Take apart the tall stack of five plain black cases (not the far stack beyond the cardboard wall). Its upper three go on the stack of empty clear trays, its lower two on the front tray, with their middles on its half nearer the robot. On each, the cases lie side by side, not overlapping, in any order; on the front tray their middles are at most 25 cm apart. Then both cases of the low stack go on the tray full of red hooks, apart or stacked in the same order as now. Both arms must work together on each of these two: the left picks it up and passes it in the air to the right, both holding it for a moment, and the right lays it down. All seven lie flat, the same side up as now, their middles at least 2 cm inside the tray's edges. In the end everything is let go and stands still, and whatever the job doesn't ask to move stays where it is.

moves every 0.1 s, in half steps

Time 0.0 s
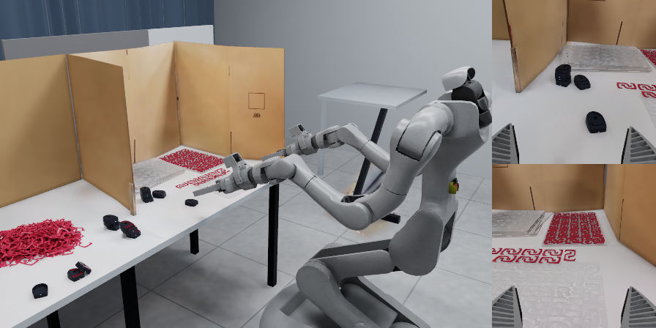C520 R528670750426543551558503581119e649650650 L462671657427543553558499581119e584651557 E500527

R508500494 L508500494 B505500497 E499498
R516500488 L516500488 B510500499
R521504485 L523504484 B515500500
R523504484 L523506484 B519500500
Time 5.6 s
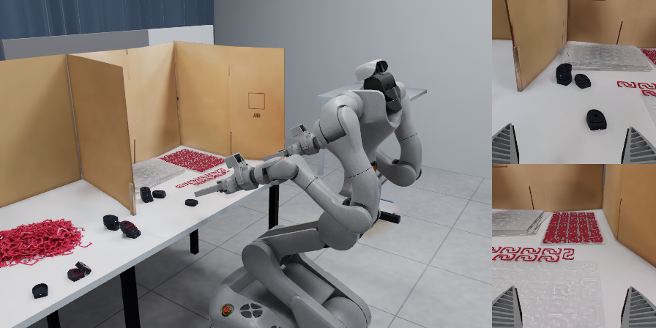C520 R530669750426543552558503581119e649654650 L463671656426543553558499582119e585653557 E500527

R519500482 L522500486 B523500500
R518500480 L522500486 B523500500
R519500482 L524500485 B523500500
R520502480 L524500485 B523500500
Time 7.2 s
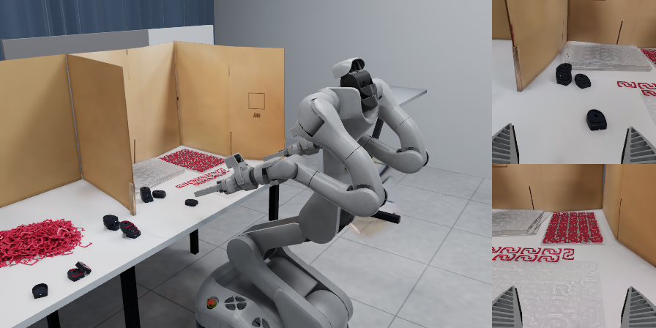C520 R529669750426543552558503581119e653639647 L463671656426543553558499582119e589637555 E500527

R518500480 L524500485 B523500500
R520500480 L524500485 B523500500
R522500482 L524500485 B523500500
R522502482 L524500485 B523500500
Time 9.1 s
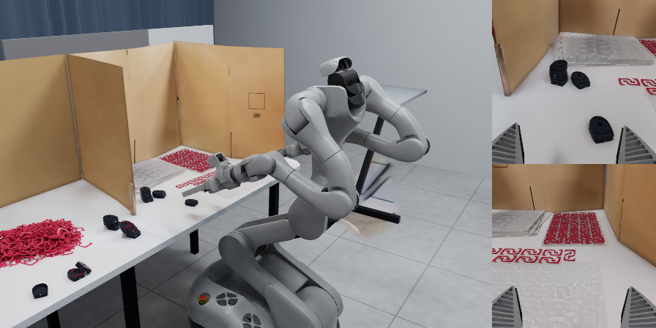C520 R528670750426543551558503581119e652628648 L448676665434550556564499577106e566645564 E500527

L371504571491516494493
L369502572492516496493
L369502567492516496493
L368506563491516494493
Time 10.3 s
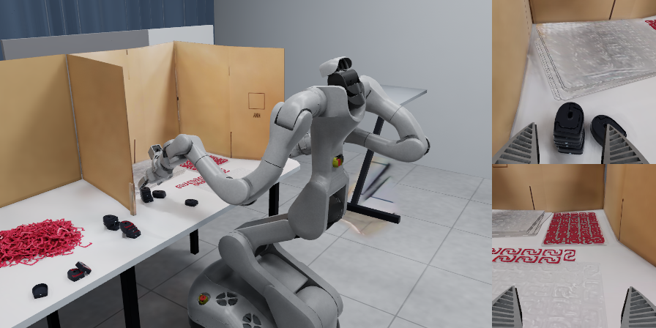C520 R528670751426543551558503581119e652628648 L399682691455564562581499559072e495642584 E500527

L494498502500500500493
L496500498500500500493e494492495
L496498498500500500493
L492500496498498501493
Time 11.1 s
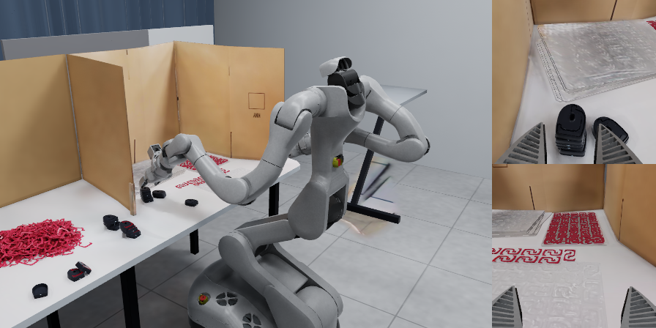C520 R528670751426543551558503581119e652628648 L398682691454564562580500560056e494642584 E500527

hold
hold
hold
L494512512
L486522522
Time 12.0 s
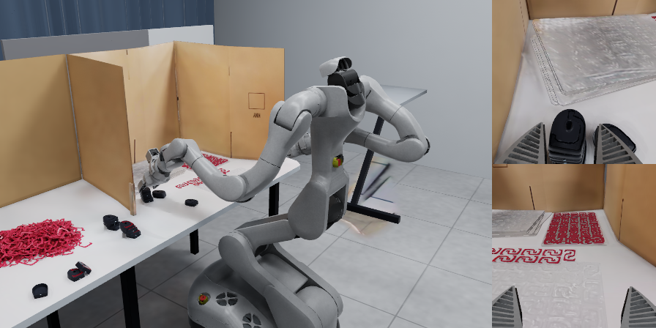C520 R528670751426543551558503581119e652628648 L395689698455564562581499559056e492641589 E500527

L487508509500502500495
L491500501500500500495
L497498500501500502493
L499500498500500500493
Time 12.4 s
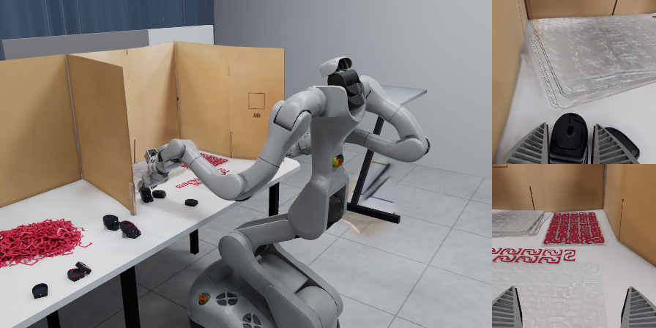C520 R528670751426543551558503581119e652628648 L394689699455564562581499559046e491640590 E500527

L499502498500500500493
L499500498500500500493
L499500498500500500493
L499500498500500500493
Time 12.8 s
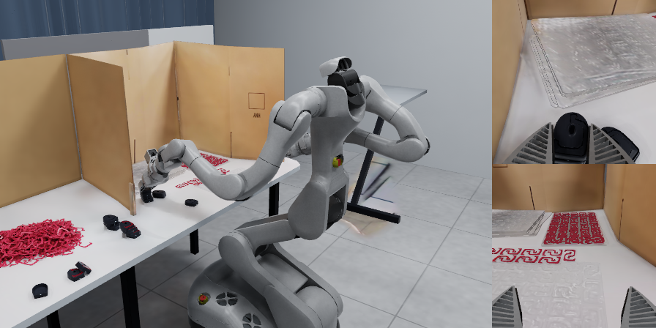C520 R528670751426543551558503581119e652628648 L394689699456564562581499559037e491640590 E500527

L499500498500498500493
L499500498500500500495
L500500500500500500495
L500502500500500500507
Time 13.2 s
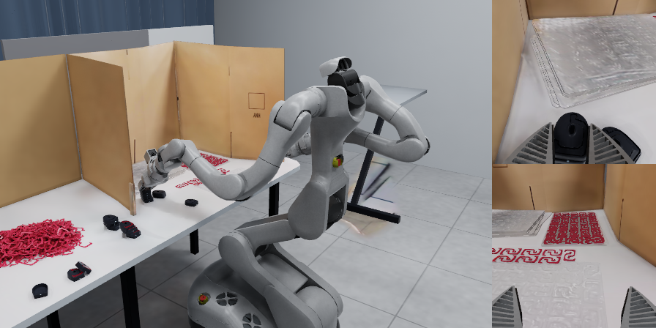C520 R528670751426543551558503581119e652628648 L394689698455564562581499559037e491640590 E500527

hold
hold
hold
L502476516
L503450532
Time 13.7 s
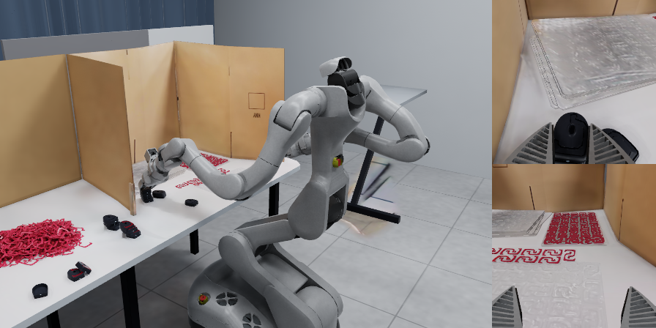C520 R528670751426543551558503581119e652628648 L394687700455565562581499559037e490640592 E500527

L508450580
L511468618
L515482637
L512484637
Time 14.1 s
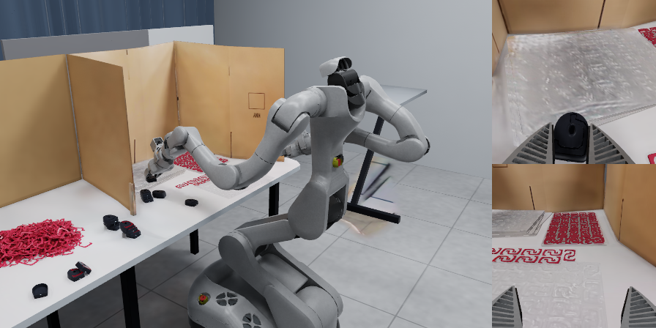C520 R528670751426543551558503581119e652628648 L396684721455565561581500559037e486638608 E500527

L513484638
L513482641
L514486640
L515488637
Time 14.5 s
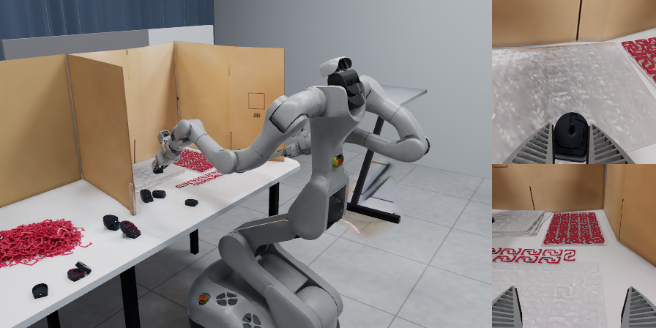C520 R528670751426543551558503581119e652628648 L399684747455565561580499559037e485632628 E500527

L512498609
L510506582
L503520542
L501526519
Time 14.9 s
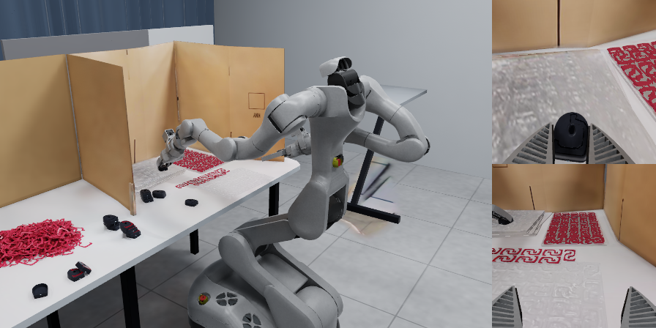C520 R528670750426543551558503581119e652628648 L401688760456564562581499559037e484625638 E500527

L498518504
L498504504
L497496502
L498496501
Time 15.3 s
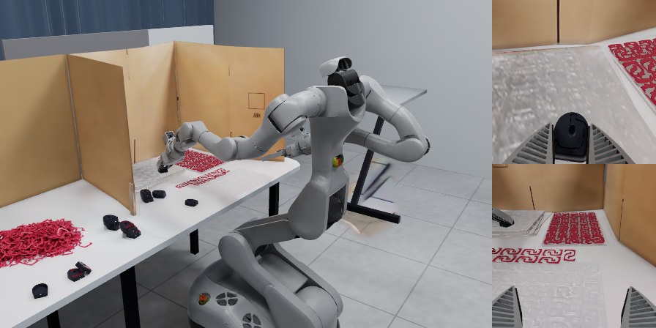C520 R528670750426543551558503581119e652628648 L401689761455564562581499559037e484625639 E500527

L498496501
L498496501
L498496501
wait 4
L500498500500498500519
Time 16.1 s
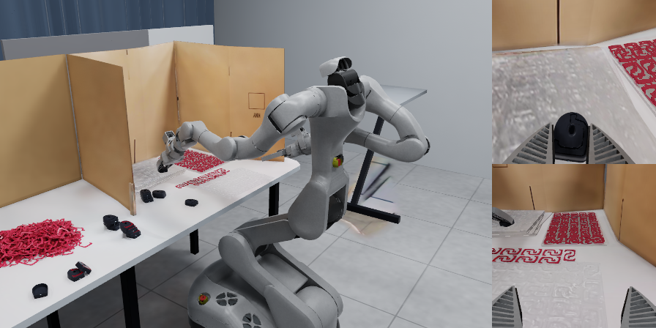C520 R528670750426543551558503581119e652628648 L400689761455564562581499559040e485625638 E500527

L500498500500498500519
L515482472502500499512
L525466442
L518482396
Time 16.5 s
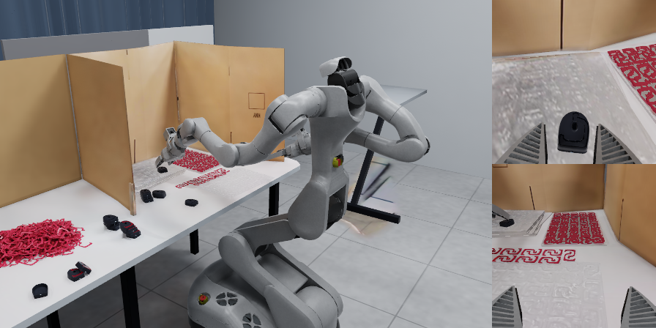C520 R528670750426543551558503581119e652628648 L402682754455563563581499559054e486631632 E500527

L507502367
L497516349496498498500
L496520350
L494518351
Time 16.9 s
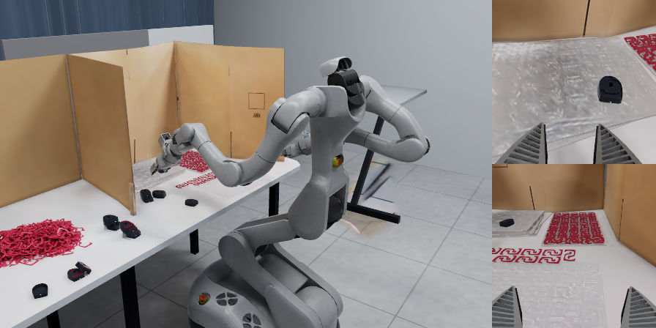C520 R528670751426543551558503581119e652628648 L401682727455564562580499560054e489640612 E500527

L494518351
L495518356
L497520359497498500500
L499518390
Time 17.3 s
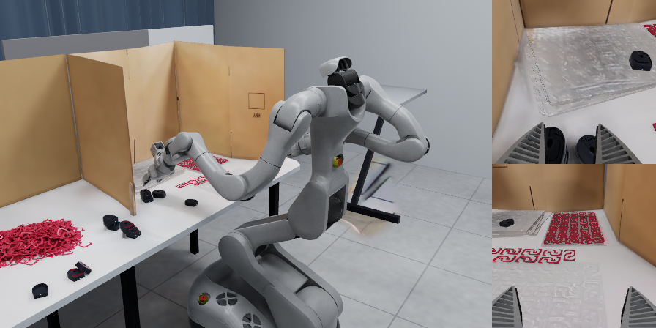C520 R528670751426543551558503581119e652628648 L399684700454564561580500561054e493643592 E500527

L504516420
L503508456
L503504473
L504502492
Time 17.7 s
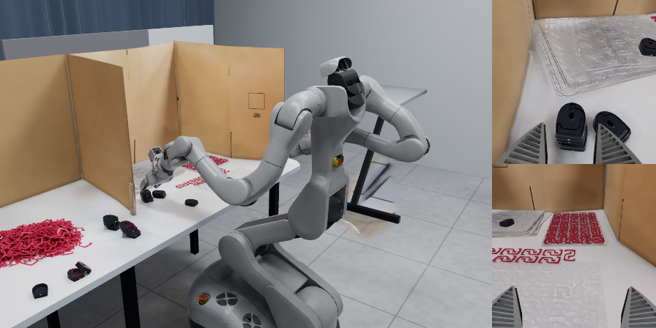C520 R528670751426543551558503581119e652628648 L399685691454565561580500561054e495642584 E500527

hold
L504500502
L504500502
L504500502
hold
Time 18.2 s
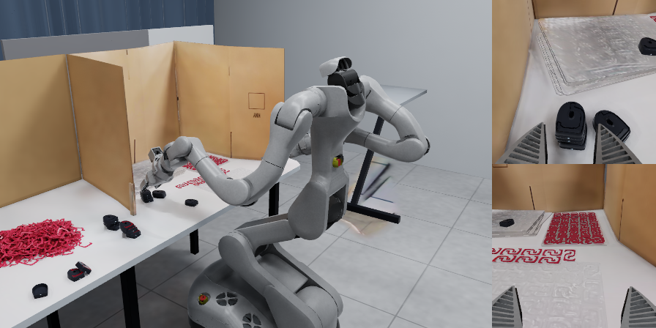C520 R528670751426543551558503581119e652628648 L399685691454565561580500560054e495642584 E500527

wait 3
L491510511
L484522522
L477528526
L473524524
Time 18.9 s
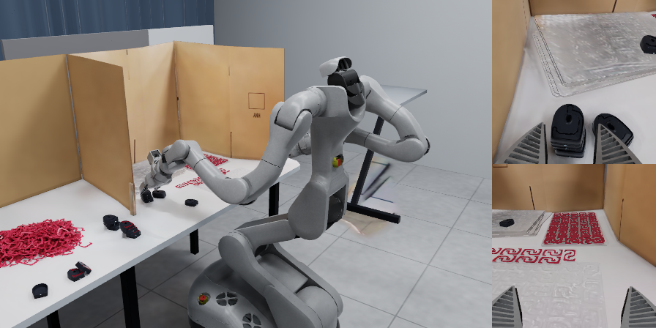C520 R528670751426543551558503581119e652628648 L397690695455565562580499560054e494642587 E500527

L476520522
L478516518
L484508509500498503495
L492502503500498503495
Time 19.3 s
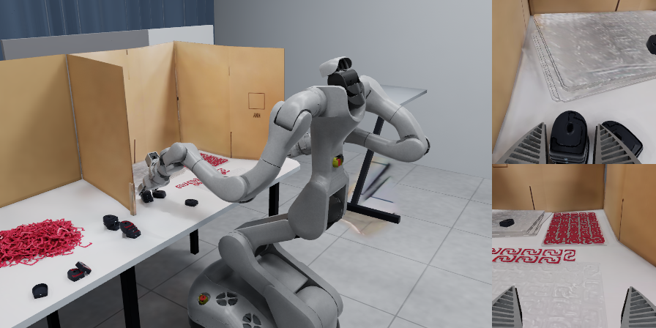C520 R528670751426543551558503581119e652628648 L394692698454564562580499560051e493642589 E500527

L496500501498498501493
L496502498498498501493
L498502497498498501493
L498502497500500500493
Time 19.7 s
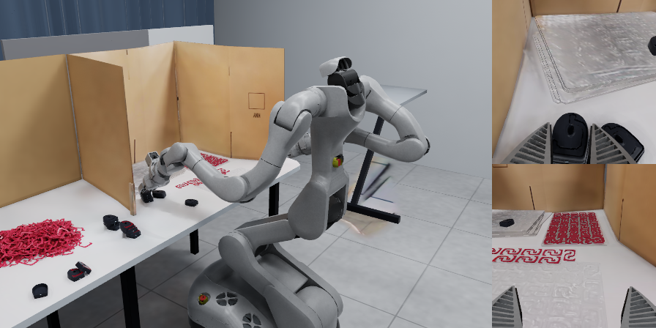C520 R528670751426543551558503581119e652628648 L394692698453564561579500561040e493642590 E500527

L499502498500500500493
L499502498500500500493
L500500500500500500493
L500500500500500500495
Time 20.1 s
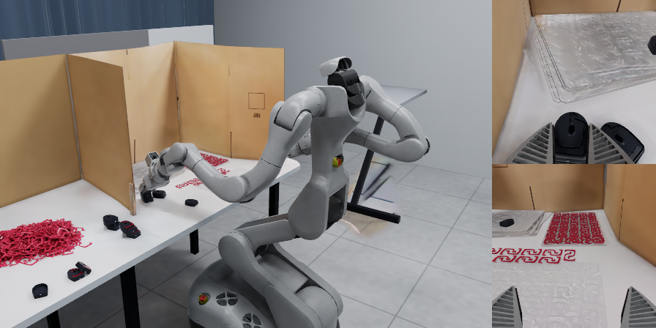C520 R528670751426543551558503581119e652628648 L394692698453564561579500561036e493642590 E500527

L500500500500500500495
L500500500500500500507
hold
hold
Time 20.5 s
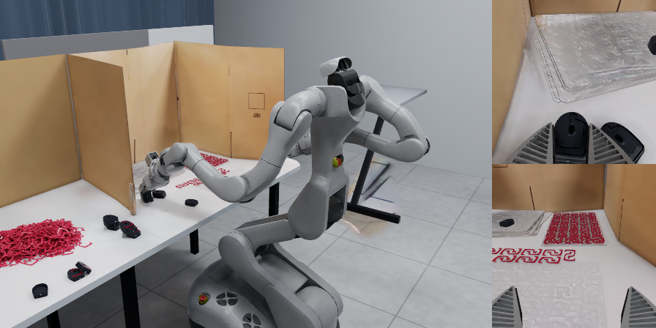C520 R528670751426543551558503581119e652628648 L394692698453564561579500561036e492642590 E500527

hold
L499476513
L497450527
L492448575
L487462613
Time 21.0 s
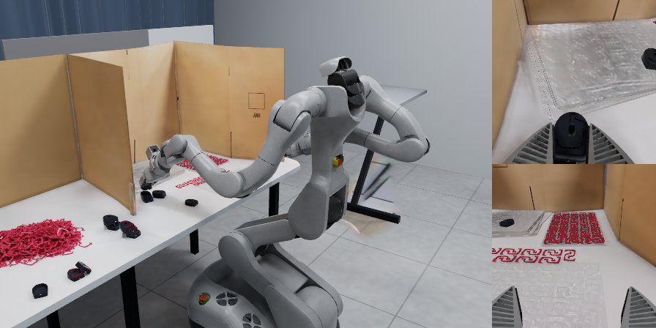C520 R528670751426543551558503581119e652628648 L393687707454564561579500561036e489640597 E500527

L488472634
L484472635
L487474635
L487478633
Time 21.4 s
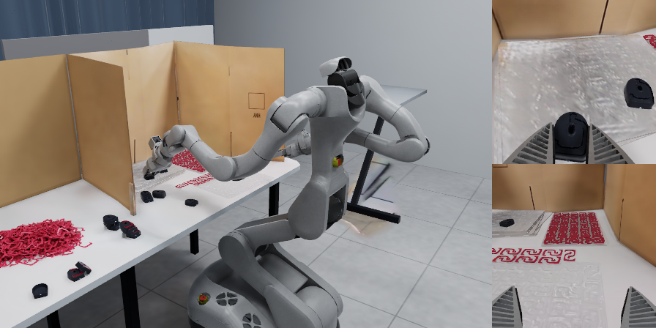C520 R528670751426543551558503581119e652628648 L391685732454565560579500561036e483634617 E500527

L490492606
L492502577
L495516541
L498524518
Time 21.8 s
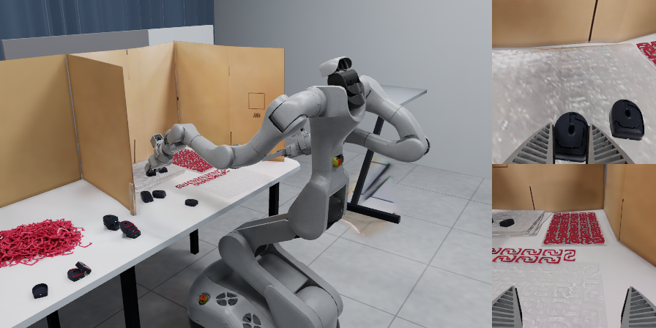C520 R528670751426543551558503581119e652628648 L390688744454564561579499561036e481628627 E500527

L499516506
L500504503
hold
hold
hold
